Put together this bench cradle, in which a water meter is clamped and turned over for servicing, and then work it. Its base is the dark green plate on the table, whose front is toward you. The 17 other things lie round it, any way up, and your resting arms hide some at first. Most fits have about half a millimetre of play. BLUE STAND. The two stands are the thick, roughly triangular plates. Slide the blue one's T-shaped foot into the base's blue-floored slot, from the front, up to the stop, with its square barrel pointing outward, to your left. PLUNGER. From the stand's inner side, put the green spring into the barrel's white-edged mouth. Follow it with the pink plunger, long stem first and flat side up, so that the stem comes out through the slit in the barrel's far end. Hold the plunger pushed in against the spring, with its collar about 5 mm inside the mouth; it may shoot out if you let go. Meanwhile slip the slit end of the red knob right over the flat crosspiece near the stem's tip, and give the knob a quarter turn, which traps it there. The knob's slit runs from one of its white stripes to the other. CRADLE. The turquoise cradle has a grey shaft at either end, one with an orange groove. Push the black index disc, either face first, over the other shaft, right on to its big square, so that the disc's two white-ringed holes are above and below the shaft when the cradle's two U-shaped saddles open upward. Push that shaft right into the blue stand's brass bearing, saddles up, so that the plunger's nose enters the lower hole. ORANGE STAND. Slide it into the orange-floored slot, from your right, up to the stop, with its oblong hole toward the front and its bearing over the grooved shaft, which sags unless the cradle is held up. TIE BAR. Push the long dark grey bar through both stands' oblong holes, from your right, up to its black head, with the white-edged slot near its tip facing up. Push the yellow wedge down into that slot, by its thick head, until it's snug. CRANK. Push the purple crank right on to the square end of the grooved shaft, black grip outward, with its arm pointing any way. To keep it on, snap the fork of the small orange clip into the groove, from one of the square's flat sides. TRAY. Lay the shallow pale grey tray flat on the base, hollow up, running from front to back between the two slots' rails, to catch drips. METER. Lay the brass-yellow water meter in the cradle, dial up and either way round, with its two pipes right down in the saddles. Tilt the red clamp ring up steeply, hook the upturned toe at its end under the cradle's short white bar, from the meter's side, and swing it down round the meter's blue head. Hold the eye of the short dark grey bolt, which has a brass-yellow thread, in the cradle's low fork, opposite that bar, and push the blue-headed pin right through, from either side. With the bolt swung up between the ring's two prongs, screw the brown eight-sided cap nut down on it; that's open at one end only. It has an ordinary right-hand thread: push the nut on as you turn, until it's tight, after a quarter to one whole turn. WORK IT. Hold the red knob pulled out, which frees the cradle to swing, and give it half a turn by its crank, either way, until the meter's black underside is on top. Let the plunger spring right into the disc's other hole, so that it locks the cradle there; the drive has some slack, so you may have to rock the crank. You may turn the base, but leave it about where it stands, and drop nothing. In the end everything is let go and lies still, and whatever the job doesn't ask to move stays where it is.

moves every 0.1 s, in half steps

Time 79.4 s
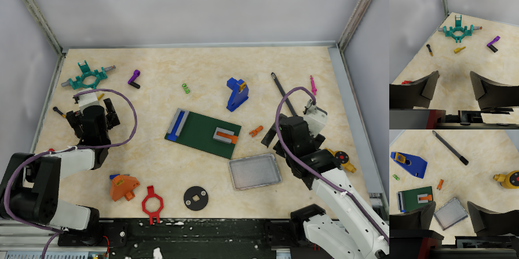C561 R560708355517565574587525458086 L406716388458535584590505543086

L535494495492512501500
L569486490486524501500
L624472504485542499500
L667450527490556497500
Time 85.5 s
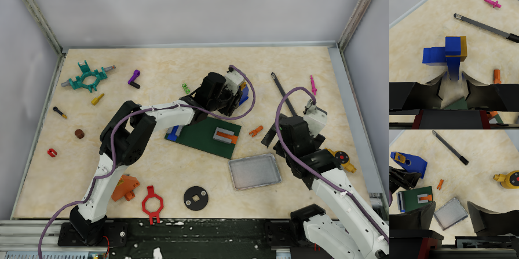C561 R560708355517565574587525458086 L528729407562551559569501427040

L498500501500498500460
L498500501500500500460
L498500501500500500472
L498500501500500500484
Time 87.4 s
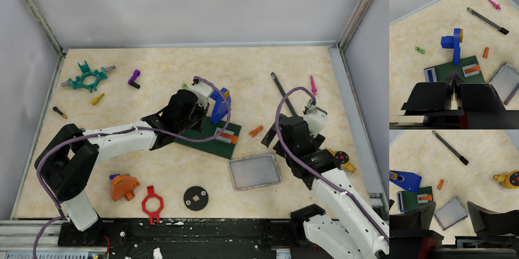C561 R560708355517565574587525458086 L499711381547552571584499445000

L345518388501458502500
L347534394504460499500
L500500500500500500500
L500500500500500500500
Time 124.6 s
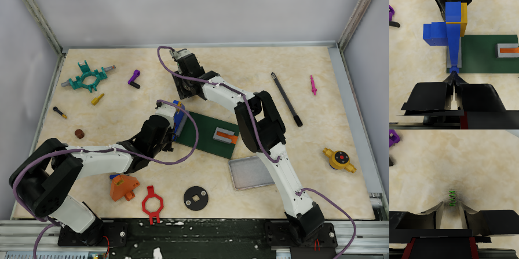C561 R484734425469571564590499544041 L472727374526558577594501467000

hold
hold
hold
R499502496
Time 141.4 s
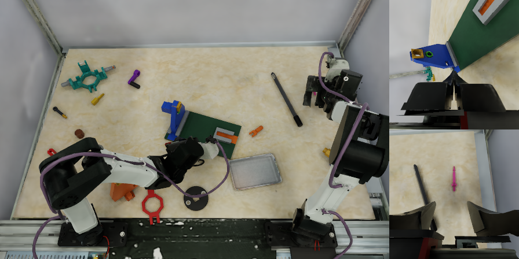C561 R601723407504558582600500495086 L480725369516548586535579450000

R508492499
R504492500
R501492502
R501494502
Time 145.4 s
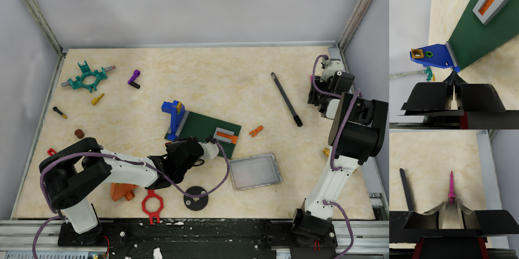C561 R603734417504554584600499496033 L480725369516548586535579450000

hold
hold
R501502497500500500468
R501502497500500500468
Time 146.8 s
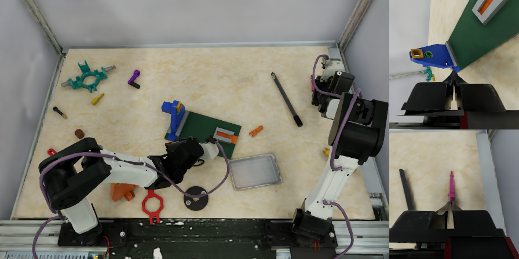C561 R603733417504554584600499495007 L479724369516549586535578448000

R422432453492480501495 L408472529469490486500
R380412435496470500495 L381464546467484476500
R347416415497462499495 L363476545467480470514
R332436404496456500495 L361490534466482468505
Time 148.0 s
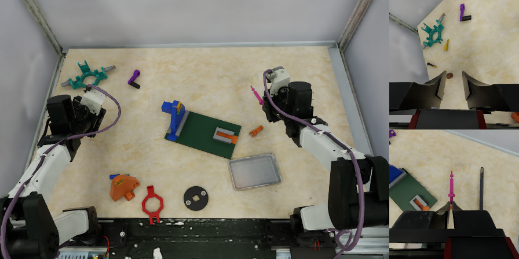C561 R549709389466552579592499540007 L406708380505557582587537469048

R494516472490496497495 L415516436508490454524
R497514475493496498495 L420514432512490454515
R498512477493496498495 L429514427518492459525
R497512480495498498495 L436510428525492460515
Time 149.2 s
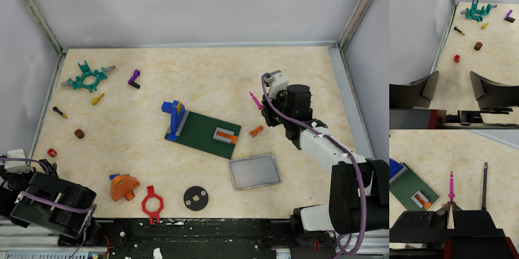C561 R548711385466555576591499541007 L368721345483532593599503517085

L515498505510508498500
L515494505510508498500
L520502503506506493500
L522504502505506492500
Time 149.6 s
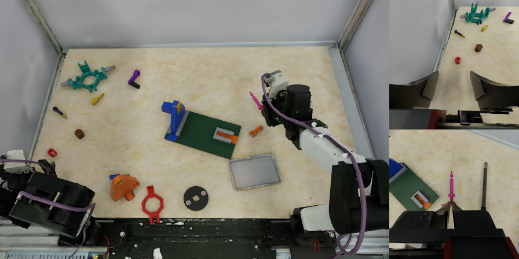C561 R548711385466555576591499541007 L368719346484529594599505516085

L520508501505506490500
L515506501503504492500
L508504499
L504504499
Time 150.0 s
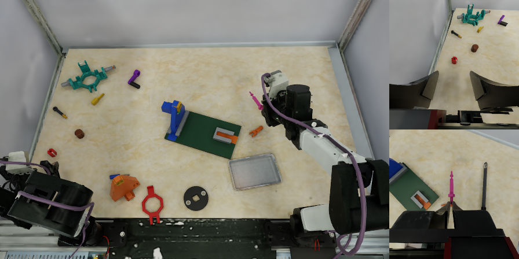C561 R548711385466555576591499541007 L370720346487527595599501513085

hold
hold
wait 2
L514500482488492479500
L531500464478486459500
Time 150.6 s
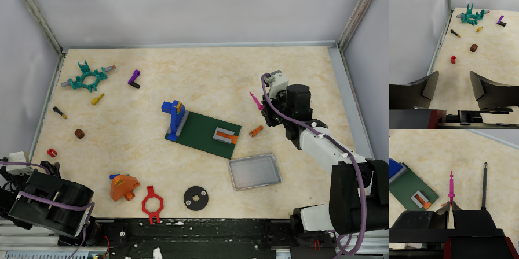C561 R548711385466555576591499541007 L371721345487529595599497514085

L523484461465466447500
L505470464453452445500
L497476480444434444500
L496484489440424444500
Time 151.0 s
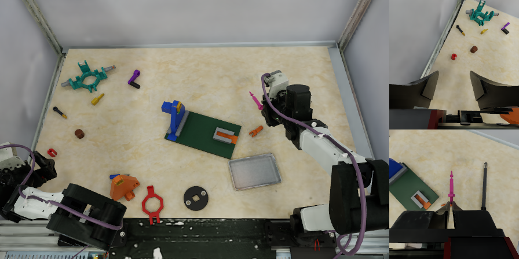C561 R548711385466555576591499541007 L371713343478546586593484533085

L496494500441416454500
L487494499445410468500
L476490505454406488500
L468486510463404504500
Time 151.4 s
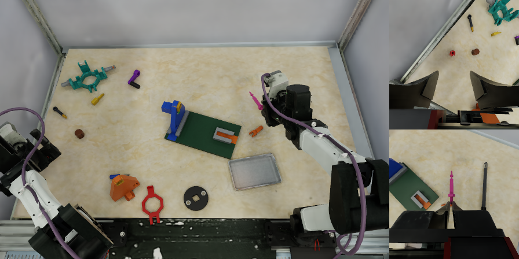C561 R548711385466555576591499541007 L374712348465569563576481562085

L468494534473416519500
L473500551480428531500
L474524542484448530500
L469534531489464528500
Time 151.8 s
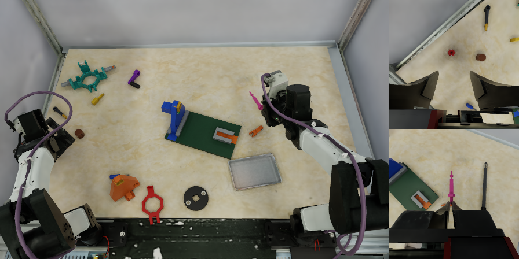C561 R548711385466555576591499541007 L378720355452578541562497579085

L460510520500474523500
L464492512506480521500
L474482506506488517500
L482482503504490516500
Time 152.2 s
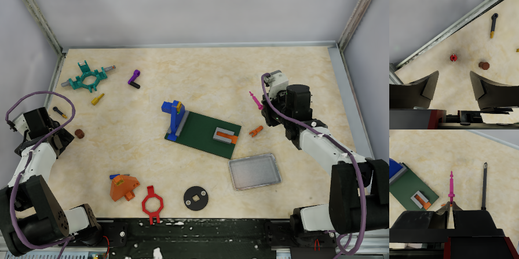C561 R548711385466555576591499541007 L374722357445575537556500583085

L486484501502494512500
L487486499501494513500
L489488498502496510500
L490490497501496508500
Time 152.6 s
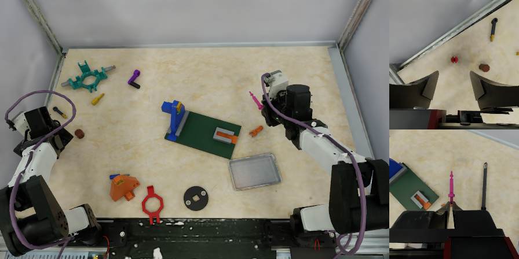C561 R548711385466555576591499541007 L373721357442573536554501584085

L495494498
L497496499
hold
hold
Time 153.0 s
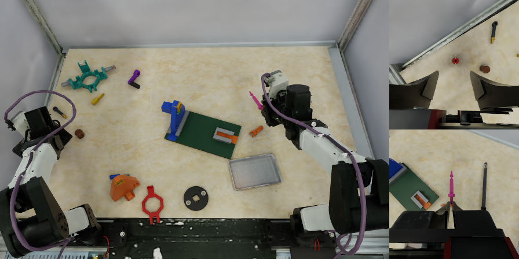C561 R548711385466555576591499541007 L372720357440571536553502585085

hold
L490518519504502500464
L479532534510502503464
L475540540512504504473
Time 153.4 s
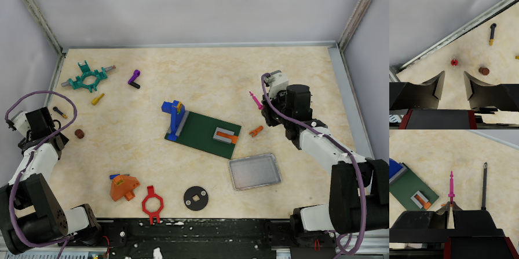C561 R548711385466555576591499541007 L371723359439570537553501585050

L474546532507504502494
L475536525504504500500
L474528523
L481526518
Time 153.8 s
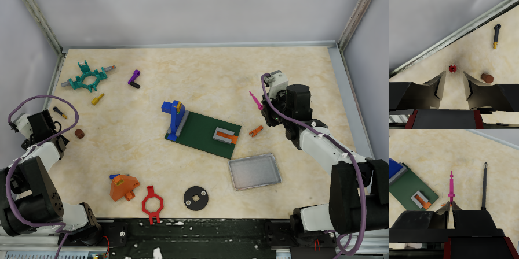C561 R548711385466555576591499541007 L368729361439569538552499585046

L485526510497504499500
L489524504495504498500
L488524502494504496500
L488522502494504496500
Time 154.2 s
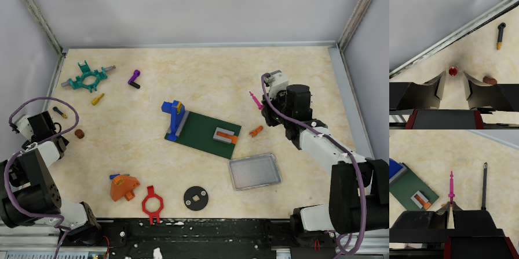C561 R548711385466555576591499541007 L367732362439570537552500585046

L488522502494504496500
L491518504494504496500
L493512505
L494506507
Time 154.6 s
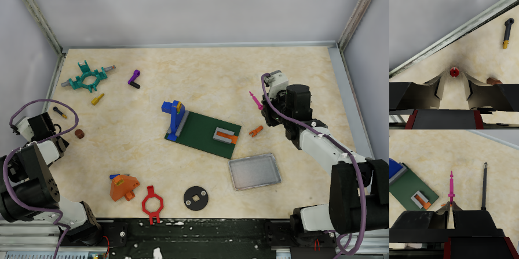C561 R548711385466555576591499541007 L367734361440571535552501586046

L492502507
L492500507
L492500507
L495496510
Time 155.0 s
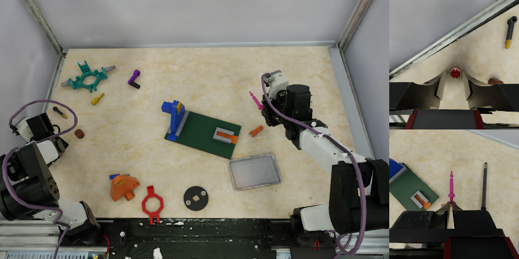C561 R548711385466555576591499541007 L366735361441572535553502585046

L497494510
L498494507
L498494507
L499496503
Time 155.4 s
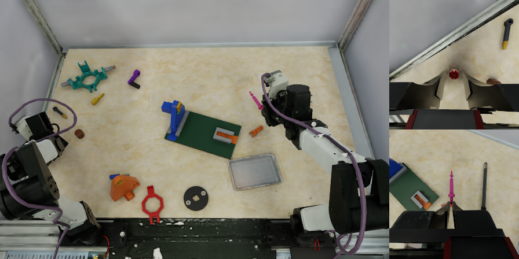C561 R548711385466555576591499541007 L366735362441572536553501584046

hold
hold
hold
L501502497500500500460
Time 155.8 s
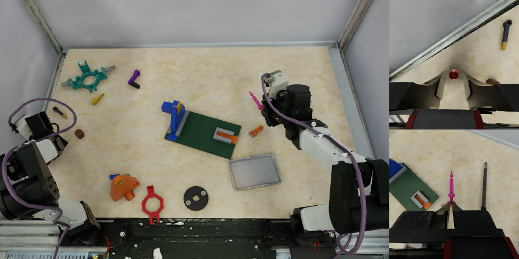C561 R548711385466555576591499541007 L366734362441572537554501584040

L501502497500500500460
L501502497500500500465
L501502497500500500479
L501502497500500500479
L501502497500500500479
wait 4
R457494472479470517494 L505472509506498500490
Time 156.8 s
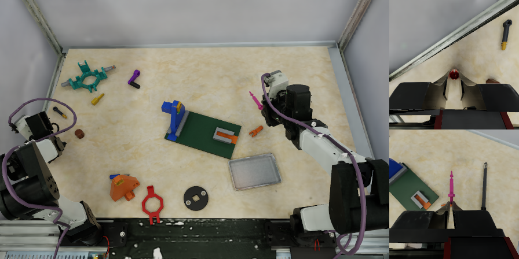C561 R548711385466555576591499542007 L366734362441572537554501584022

R412488444459440533494 L512442519513498499490
R371480434445416551494 L531412563534502500490
R350470438440404566494 L548388608557504497490
R347478441438408573494 L581388649574514486490
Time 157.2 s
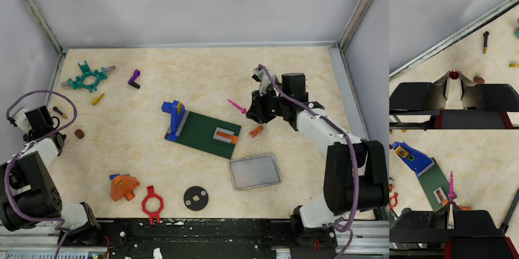C561 R532711382433558547570528566007 L370725370441566547556490583022

R350482444434414579494 L602396664583520476490
R360492453439430569494 L622402665584528461490
R373494470445446558494 L634398665584534452490
R399484483465464542494 L649402657580544441490
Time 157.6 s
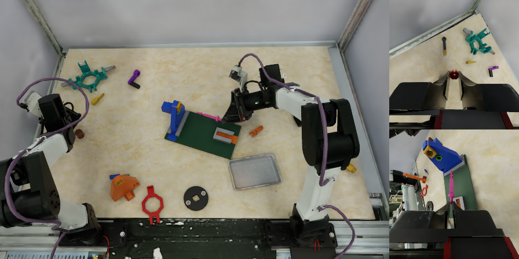C561 R512717380411544507536562570007 L386716390459553574562456565022

R419472491479476529494 L662402647577552434490
R452460493488488520494 L678400628569564424490
R473456502498492516494 L692396612565574419490
R487460505499496513494 L700398584557590414490
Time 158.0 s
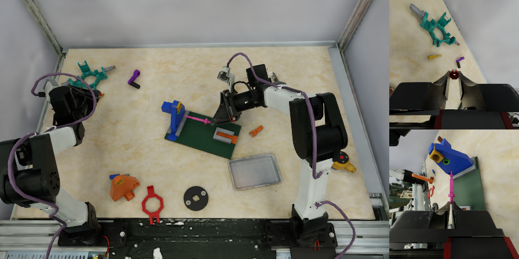C561 R505717379408539499528568568007 L409710408497538592554423534022

R493466503498496511494 L705402558549602410490
R494468502497496510494 L695424517533612414490
R494468502497496510494 L684438482525620420490
R496472501497498508494 L654468445513626433490
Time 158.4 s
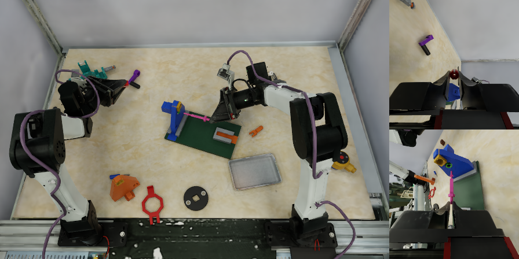C561 R504714380407536499525568569007 L434707414550517585525403505022

R499484496493498505494 L627494419504628443490
R502496493493500503494 L591524420500608461490
R502498495 L564542428499586475490
R503502497 L556528440499558486490
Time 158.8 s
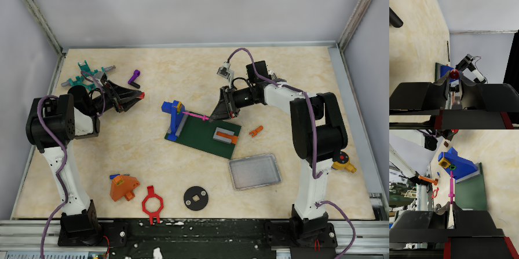C561 R504712379406534497523570568007 L446715406584504554504400501022

R501504497 L560508449499538492490
R501504497 L551488465502524495490
R501504497 L538486477503516497490
R501504497 L519490484499510498490
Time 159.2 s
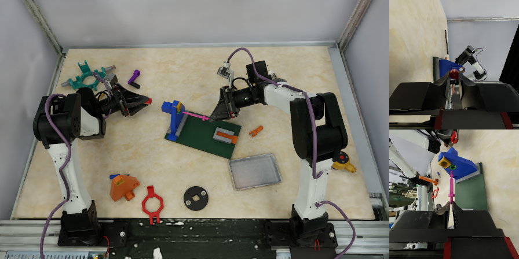C561 R503712379406534497523570567007 L453715402590502544502400499022

R501504497 L509494490497506499490
R501504497 L507494491497506499490
R501504497 L507496491497506499490
R502504499 L506496493
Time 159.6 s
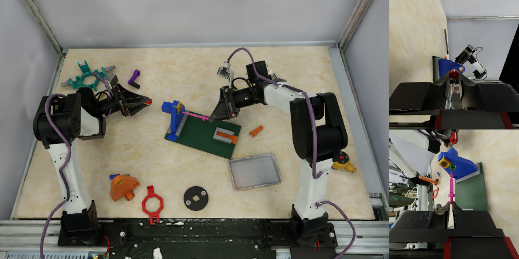C561 R503712379406534497523570567007 L453715401590502543502400499022

R502504499 L507496495
R502504499 L505496496
L504496499
L502496499
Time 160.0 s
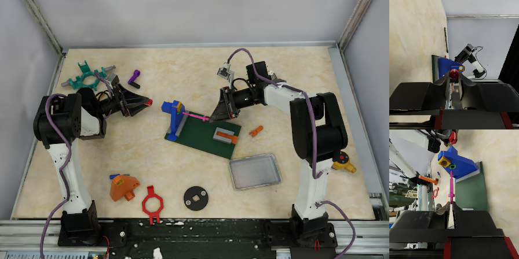C561 R504713379406534497523571567007 L453715400591502541502400500022

L503496501
hold
hold
L499496503
L499496503
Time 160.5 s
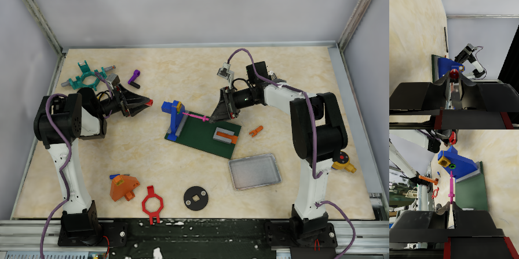C561 R504713379406534497523571567007 L454715400591502541502400501022

L499496503
L499496503
hold
hold
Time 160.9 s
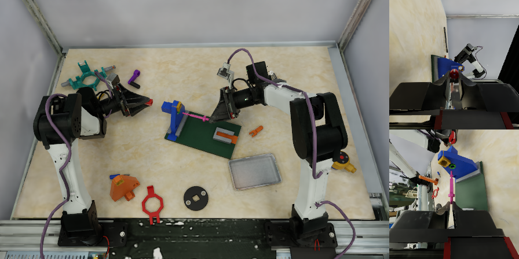C561 R504713379406534497523571567007 L454714400591502541502400501022

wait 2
R498498505504502499494
R495498508506502500494
R494498507506502500494
R495498504506502500494
R496498501
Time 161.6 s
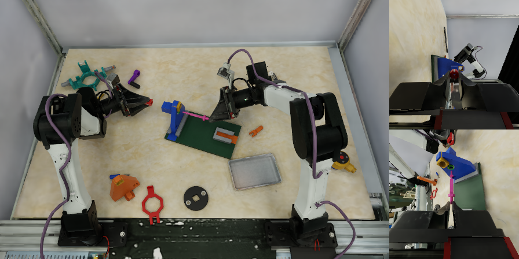C561 R504714380406534498524569568007 L454714400591502541502400501022

R496494500
R496492500
R496490500
R496490500
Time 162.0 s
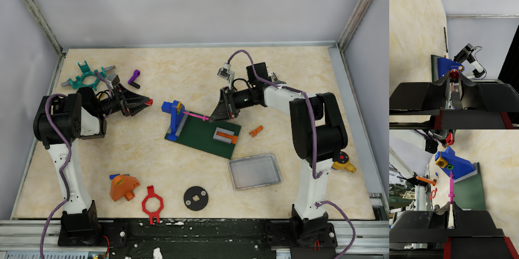C561 R504714380406534499525569568007 L454714400591502541502400501022

R496490500
R497490499
R497492499
hold
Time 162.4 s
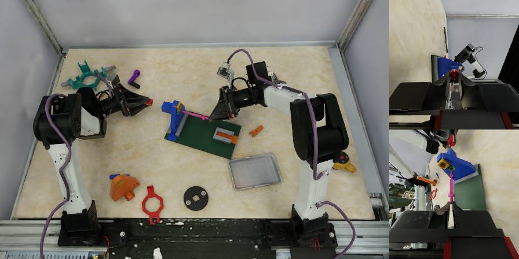C561 R503713380406534499524568569007 L454714400591502541502400501022

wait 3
R494504502
R490504506498502501494
R490504506
R488504507
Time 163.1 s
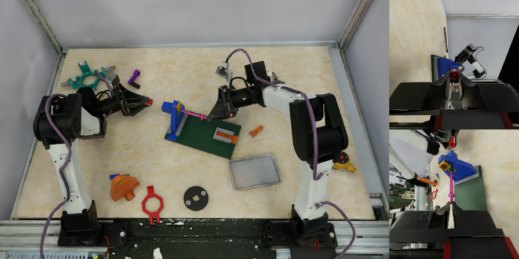C561 R502712380406534499524568569007 L454714400591502541502400501022

R487506510
R487506510
R483508511
R481508512
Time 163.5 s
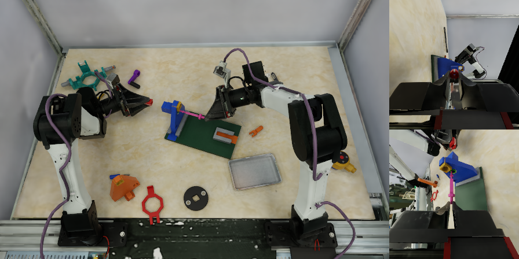C561 R500712380406534500524568569007 L454714400591502541502400501022

R481508516
R483510517
R482510520
R481510522
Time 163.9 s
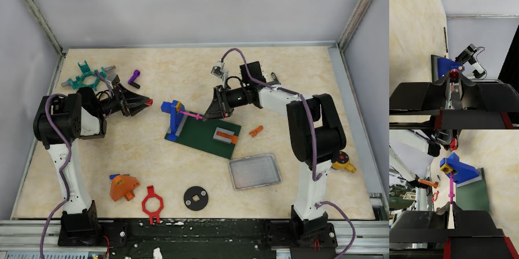C561 R498711379406534499524569568007 L454714400591502541502400501022

R475510525
R474512527
R474512527
R472512528
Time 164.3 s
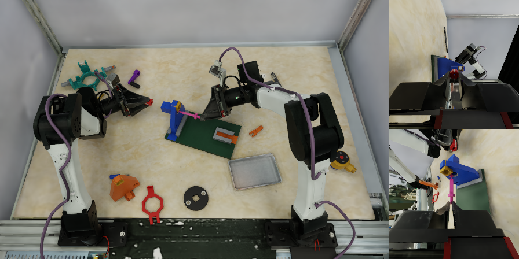C561 R496711380406534499524570567007 L454714400591502541502400501022

R470512527
R471512526
R500500500500500500494
R500500500
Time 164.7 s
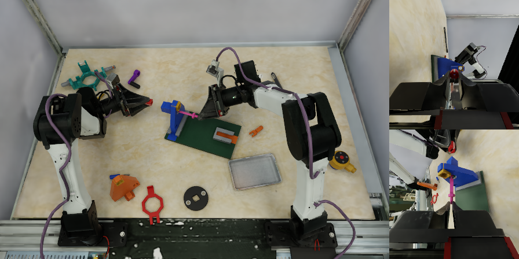C561 R495712381406535500526570567007 L454714400591502541502400501022

R503498497
R503500497
R503498497
R503498497
R503498497
R503498497
R503498497
R501498497
R500498496
R500498496
R500498496
hold
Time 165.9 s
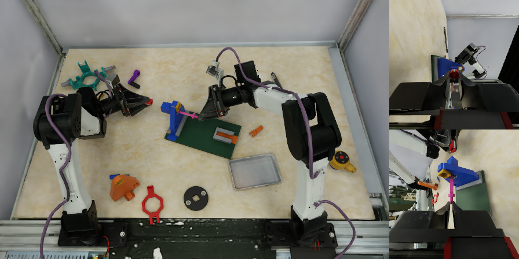C561 R495712381406535499525570566007 L454714400591502541502400500022

R507500495504496500495
R514498492510494503495
R522500489510494503495
R528500489507496502495
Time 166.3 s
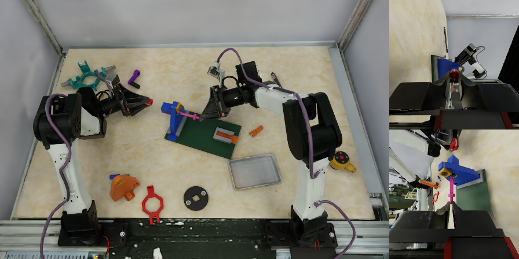C561 R496712380406533498523570567007 L454714400591502541502400500022

R524498491506498500495
R522498491
R522498489506500500495
R522500489
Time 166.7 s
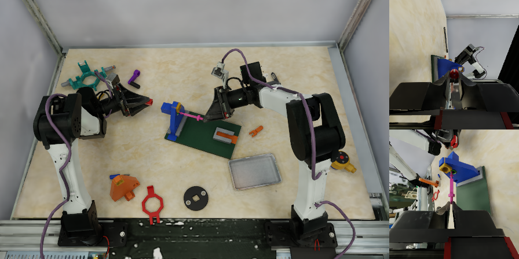C561 R499712379406533497523570567007 L454714400591502541502400500022

R518500491
R518500495
R518500497
R522502496504502499494
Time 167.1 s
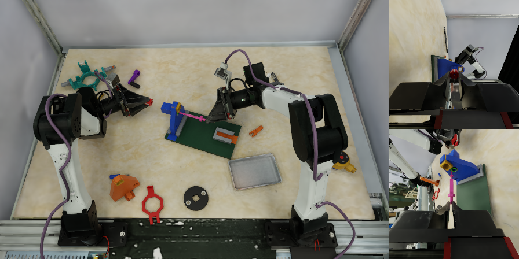C561 R501712378405532497522571567007 L454714400591502541502400500022

R518502497
R514502497
R506500498506500498494
R506502498506500498494
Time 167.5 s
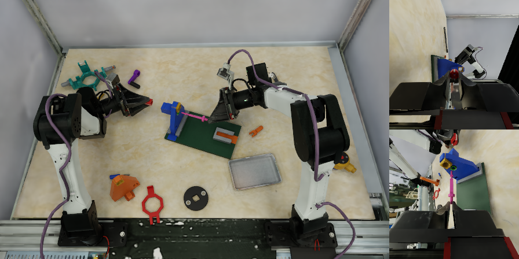C561 R503712378405532498523571567007 L454714400591502541502400500022

R504502499506500498494
R504502499506500498494
R504502500
R503502501
